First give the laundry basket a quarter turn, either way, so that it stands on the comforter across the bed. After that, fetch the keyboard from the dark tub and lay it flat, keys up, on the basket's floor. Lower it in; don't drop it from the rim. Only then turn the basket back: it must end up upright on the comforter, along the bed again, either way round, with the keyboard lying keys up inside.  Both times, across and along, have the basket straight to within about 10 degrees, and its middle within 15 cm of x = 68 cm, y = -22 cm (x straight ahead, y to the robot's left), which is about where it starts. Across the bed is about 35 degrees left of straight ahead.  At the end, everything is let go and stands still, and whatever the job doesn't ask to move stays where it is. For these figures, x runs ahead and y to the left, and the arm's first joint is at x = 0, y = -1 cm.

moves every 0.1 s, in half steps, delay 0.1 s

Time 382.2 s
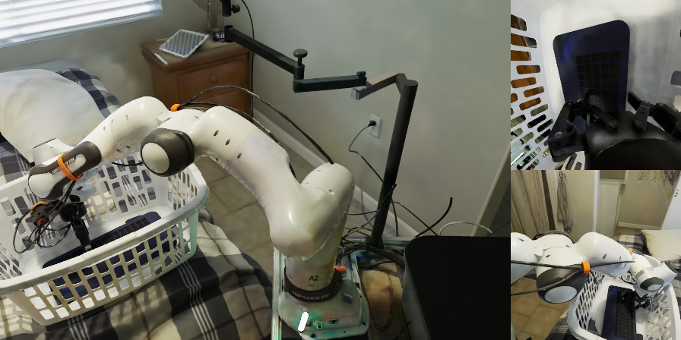C537 R375749478523594473453535581084e459633456

hold
R499494504
R499494504
R499468503
R501444502
R504406499
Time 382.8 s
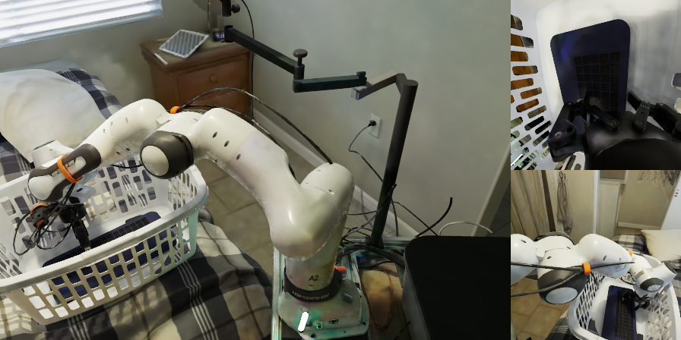C537 R374750479523594474454534582084e459634456

R508374493500500500500
R521350480503500503500
R535338467506498504500
R554338447511498507500
R558384448508496504500
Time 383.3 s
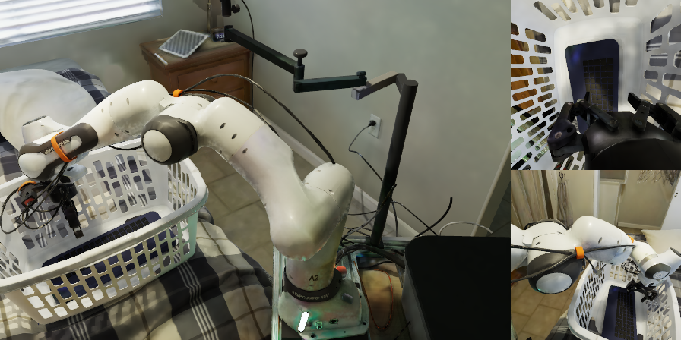C537 R370729481517596478453528584084e462622454

R566392441510496505500
R570392439513496508500
R569380437517496511500
R575366431519496512500
R582360425521496512500e621356411
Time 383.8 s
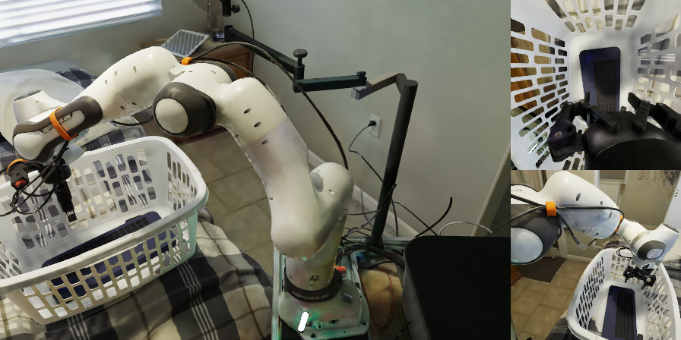C537 R372707475510599486451517586084e472601447

R578402439515496507500e597390428
R588416431515498507500
R597424426513498508500
R606440420511498507500
R611450417510498505500
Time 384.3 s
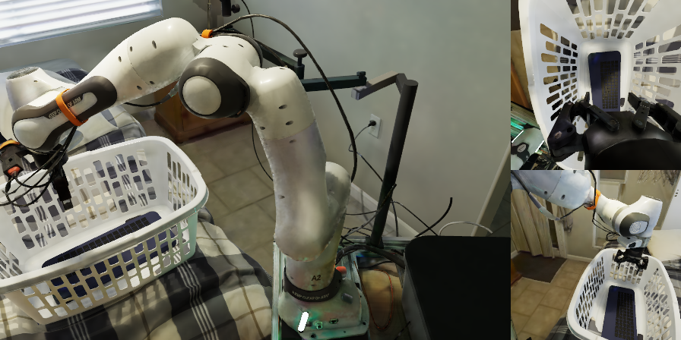C537 R377688465503600495450506586084e485585436

R612462416510498503500
R612480416507498502500
R612492416
R612502416
R612506416
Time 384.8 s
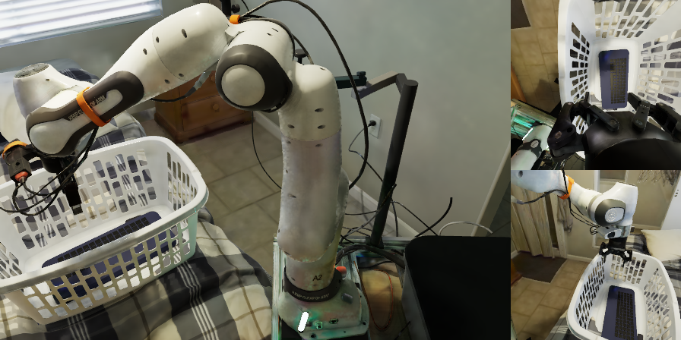C537 R391678451500600500450500587084e502575427

R609510417
R601510424
R589510435
R579510442
R571510449
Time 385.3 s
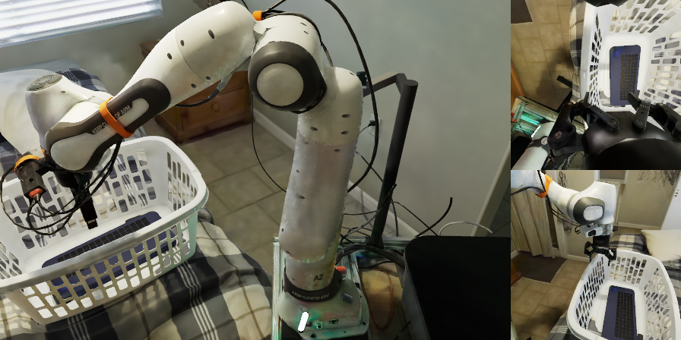C537 R403678439501600502449499586084e513571421

R562510455
R557510459
R552512462
R549512466
R548512466
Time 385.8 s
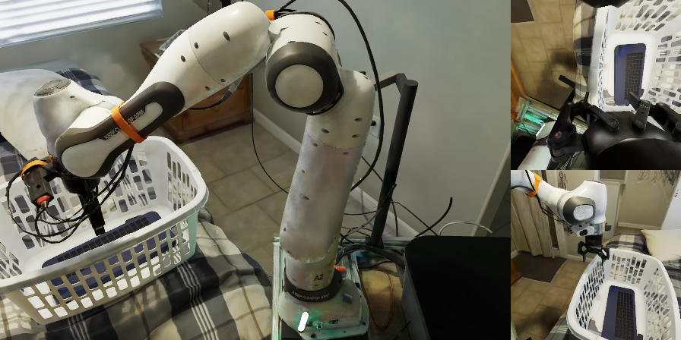C537 R408678435501600502449498586084e519570419

R546512467
R544512468
R541510473
R538510476
R535510479
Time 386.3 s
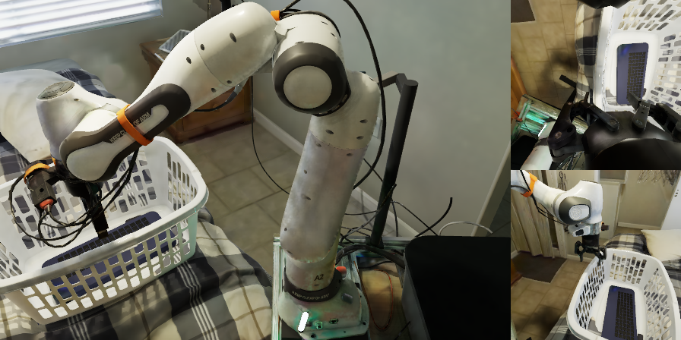C537 R410678432501600502449498586084e521570418

R533512480
R531512480
R529512486
R523508492
R514506497
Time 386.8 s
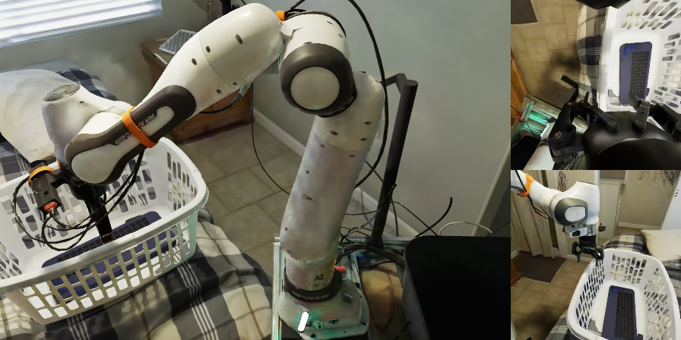C537 R413679430500600501450500587084e523569417

R506502500
hold
R497500503
R495500504
R495500504
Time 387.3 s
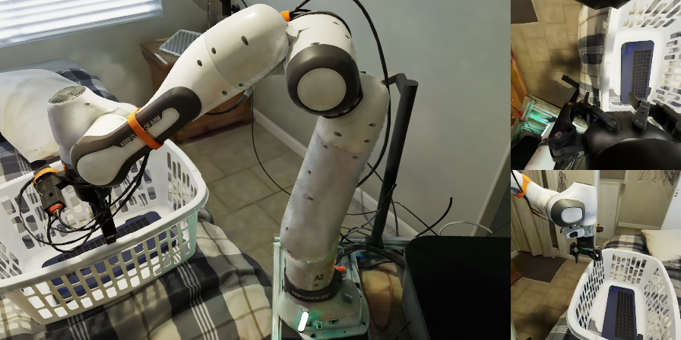C537 R415679429500600501450500586084e525569416

R495500504
R494500502
R496500501
R496500499
R496500499
R496500499
R496500499
R496500499
hold
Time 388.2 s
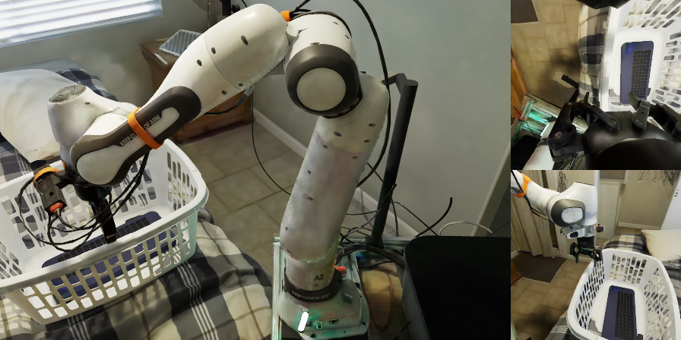C537 R415679430500600501449500586084e525569416

hold
hold
hold
hold
hold
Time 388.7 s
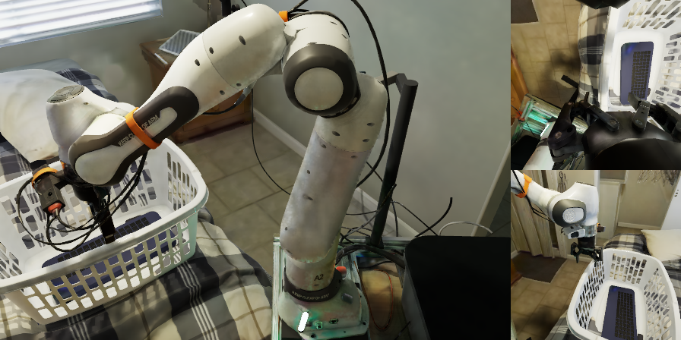C537 R414680430500600500449500586084e524569416

hold
R503520501
R503540503
R503558503
R504566505
R504564505
R506550504
R506540504
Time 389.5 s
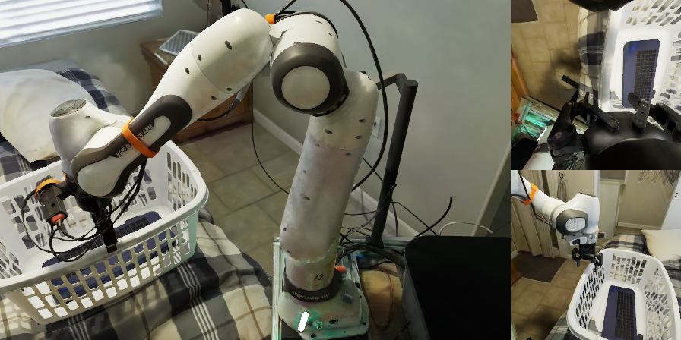C537 R414688430501600499449502586084e520570418

R506532504
R506528506
R508526506
R508526506
R508526506
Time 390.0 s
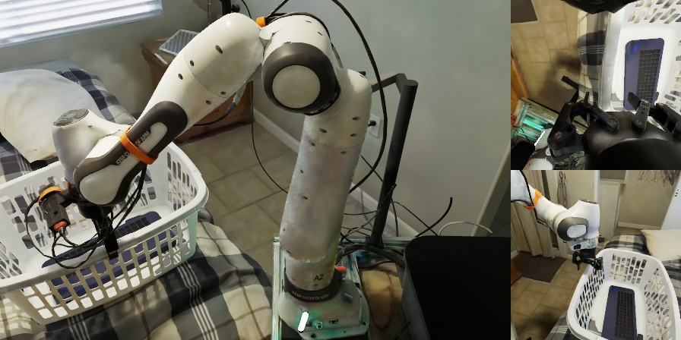C537 R413693430501600498450502586084e517570419

R508522506
R509518507505498502460
R507512508505498502460
R507508508505498502460
R508506506505498502460
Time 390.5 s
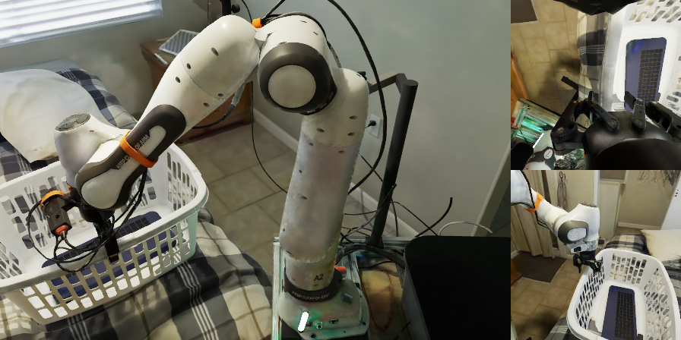C537 R413695430501600498450502586066e515570419

R508506506505498502460
R508506506505498502460
R509506507505498502460
R507502508504500501467
R506500511504500501469
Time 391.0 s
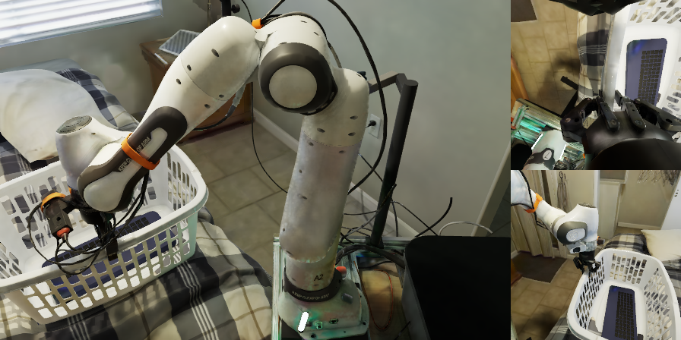C537 R414696429501600499449501586030e516570419

R506500511504500501469
R506500511504500501469
R506500511
R506500511
R506500511
R506500511
R506500511
R506500511
R506500511
R506500511
R506500511
R506500511
R506500511
R506500511
R514494521502492499490
R523488530502482499490
R535480545503466501490
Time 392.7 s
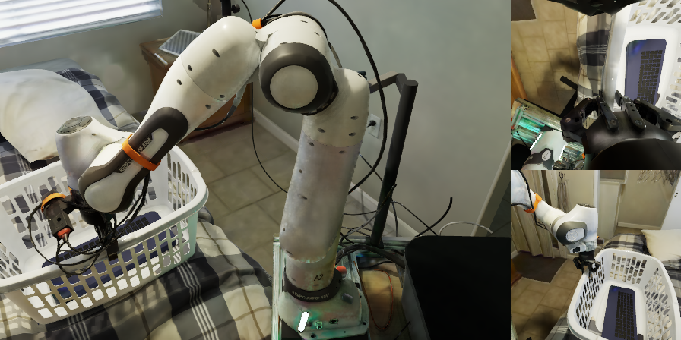C537 R414696430500600499448501585030e516570419

R546472558502454499490
R552464564502446499490
R554458564502440499490
R552460562502438499490
R548464559502436499490
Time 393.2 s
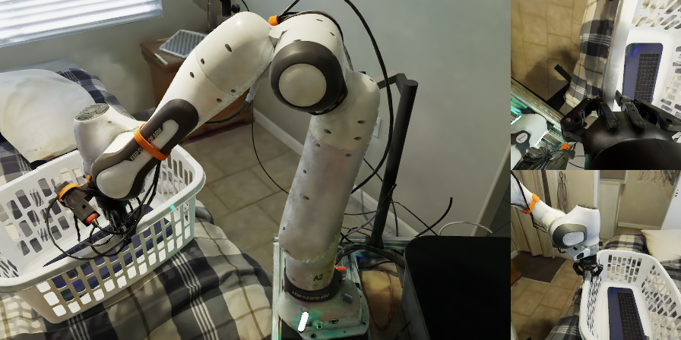C537 R420694440500600500429500570030e521570419

R543468563502434499490
R541470568500434500490
R537472576499434498490
R539476580499436498490
R531480559499448498490
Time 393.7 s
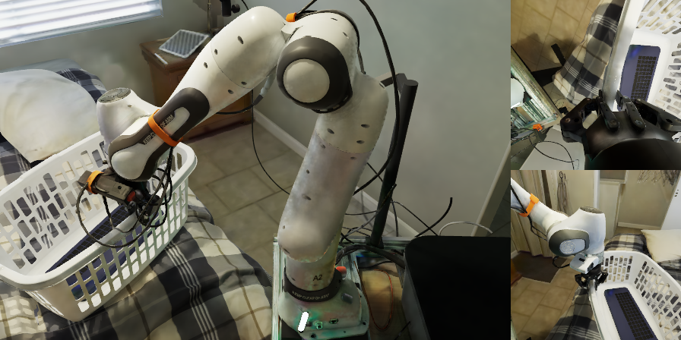C537 R426692454499600501411499545031e526569420

R525480559499448498490
R520480563499446496490
R515482554501450496490
R510484564501448496490
R504486573501446496490
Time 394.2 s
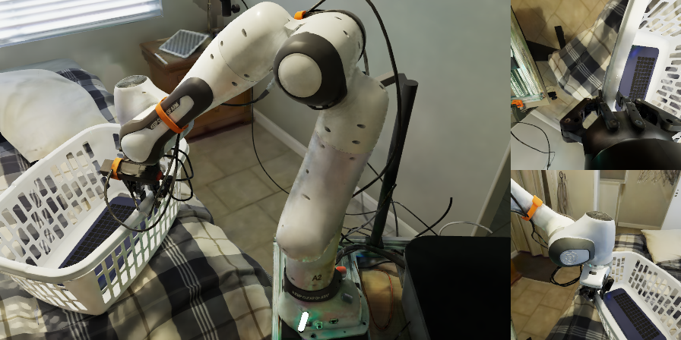C537 R431691469498600501402498519032e527569422

R502490567498450494490
R500494578498450494490
R495496587498448494490
R492496579497454492490
R485498584497454492490
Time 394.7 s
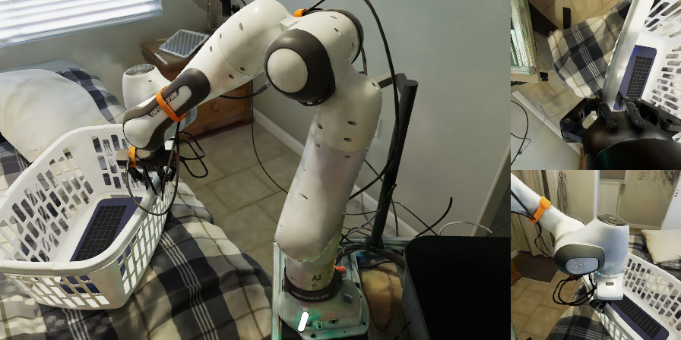C537 R432690482496600502400497493032e524570425

R480498588497452492490
R479498578497456492490
R474498581495454493490
R470498583495452493490
R470498572493456492490
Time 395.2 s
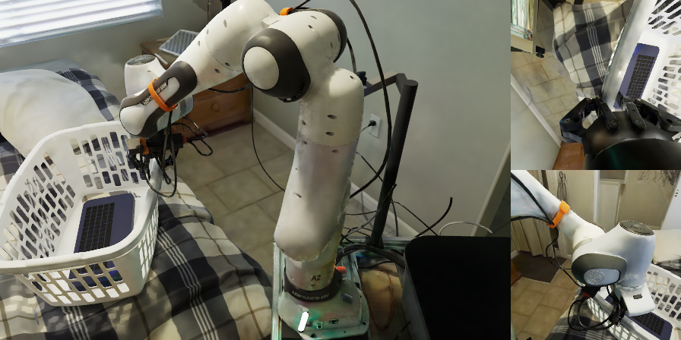C537 R429690498496600503405498470033e516571431

R466504573493456492490
R464508568493458492490
R465510563494460494490
R471510550494464494490
R473512543494468494490
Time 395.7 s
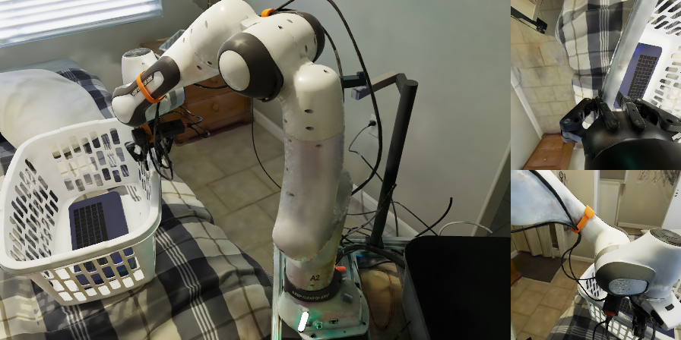C537 R424691509497600503412499452033e507574436

R477512536495472493490
R479508531494476494490
R476500521494478496490
R474494516494480496490
R474492511495480498490
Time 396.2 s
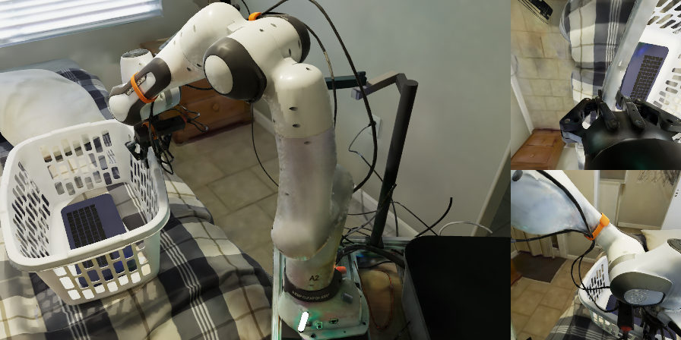C537 R422695518498600503419500442033e501578441

R475492509495482498490
R475494509493482498490
R479494505493484498490
R482494504493486498490
R485492499493488498490
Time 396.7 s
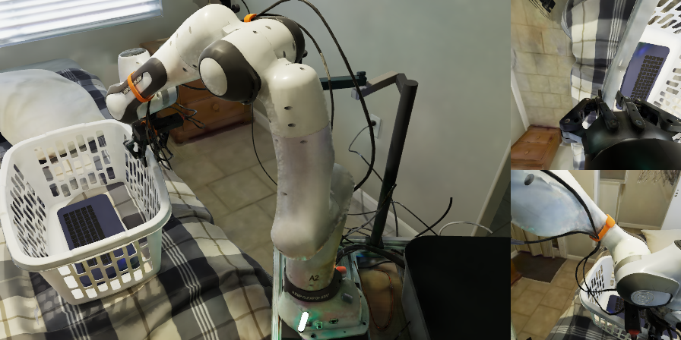C537 R420695520498600503422501438033e499579442

R486492496493490498490
R488492496493490498490
R487492494493490498490
R489494493493492498490
R490494491495494498490
